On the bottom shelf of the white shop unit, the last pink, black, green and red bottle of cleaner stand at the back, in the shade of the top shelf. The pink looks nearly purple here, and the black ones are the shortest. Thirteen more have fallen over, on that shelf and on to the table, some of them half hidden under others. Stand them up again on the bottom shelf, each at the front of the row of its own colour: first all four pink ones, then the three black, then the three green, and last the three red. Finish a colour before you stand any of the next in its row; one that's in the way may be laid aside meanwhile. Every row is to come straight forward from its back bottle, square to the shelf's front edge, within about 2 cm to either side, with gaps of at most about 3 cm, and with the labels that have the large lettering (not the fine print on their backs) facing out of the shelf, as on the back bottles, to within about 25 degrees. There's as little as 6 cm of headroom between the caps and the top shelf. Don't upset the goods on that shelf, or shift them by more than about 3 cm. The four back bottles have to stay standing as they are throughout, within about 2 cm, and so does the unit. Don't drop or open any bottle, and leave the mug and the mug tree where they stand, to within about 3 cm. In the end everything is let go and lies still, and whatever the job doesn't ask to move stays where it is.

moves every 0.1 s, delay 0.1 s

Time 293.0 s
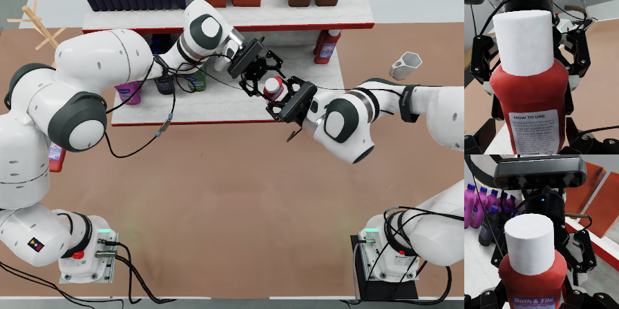C569 R530690380443527578563454562065e630594277 L537696380573553458433548443088e412625321

R507490490 L493507504500500501500
R515487483500501499490 L490508508
R524486477499502497490 L487509511501499502500
R535488482495506491490e532499470 L478504513
R544490490493509486490e529499471 L469499513
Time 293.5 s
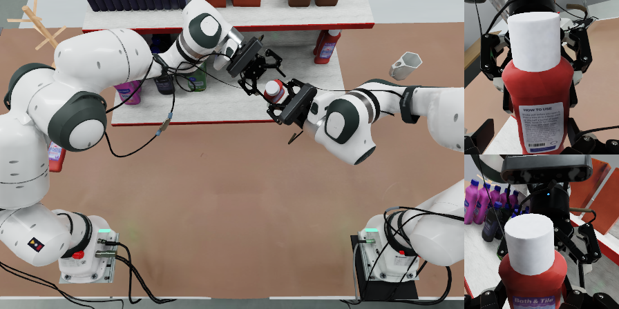C569 R531691378444531577561453563065e631593276 L536696382574553459433548443088e411624321

R547494504492511484490 L463491513498497497500
R545498515492512484490 L457484511495494493500
R542502525493513486490 L451483504491490488500
R539506530493513487490 L447485497489488486500
R534508532494513490490 L444490487487488486500
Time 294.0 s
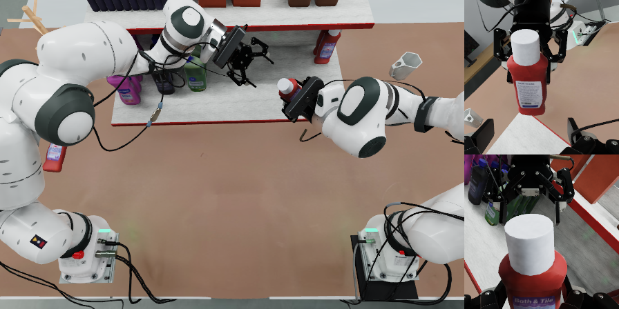C569 R548694382466550580560446559065e634593273 L525690391583542465446551433088e404619321

R530512532495513491490 L443493481486488487500
R528515533495512494490 L443495477485488488500
R527517535496513495490 L444496475485488488500
R527517537498513498490 L445497474484489490500
R527516538499514499490 L445498474484490491500
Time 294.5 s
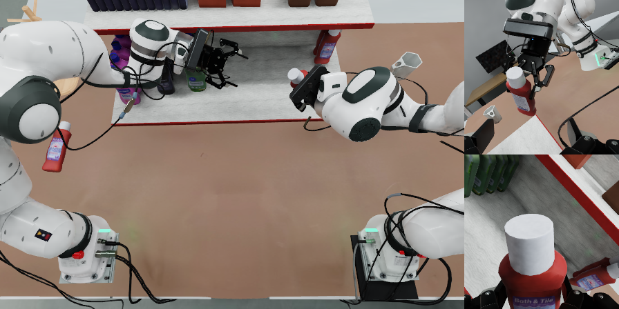C569 R560700393483557581563443553065e632594278 L507687389594521474467545417088e393611316

R528515538499514502490 L446498474484491492500
R529514538500515504490 L446498475483491492500
R530514538500515507490 L447499475483491493500
R530514538501515509490 L447500476482491494500
R530513538502514511490 L447500476482492496500
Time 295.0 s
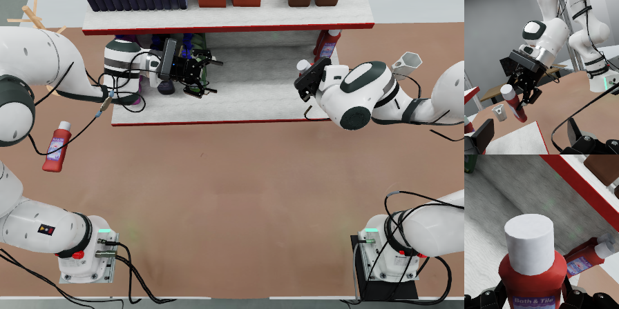C569 R571707405495557582572445543065e628595288 L489687384598506483482529406088e385605311

R530513538503514512490 L447500476481493497500
R530512538504513514490 L448499476480493498500
R530512538504513515490 L448499477479493498500
R531512537504513517490 L449499476479493499500
R532512537504513518490 L449499476479493500500
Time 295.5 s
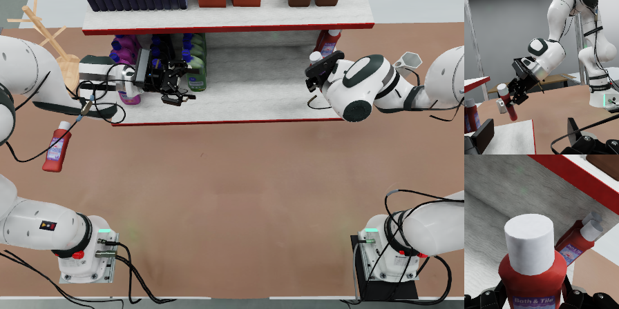C569 R582713417500554584585456528065e627598297 L471688380600500492492508401088e379601305

R532512536504513520490 L450500476480494501500
R533511536504513521490 L450500475480494501500
R533511535503513523490 L450502474480495502500
R534510535503513524490 L450503472480496503500
R530509538503512524490 L450504471480496504500
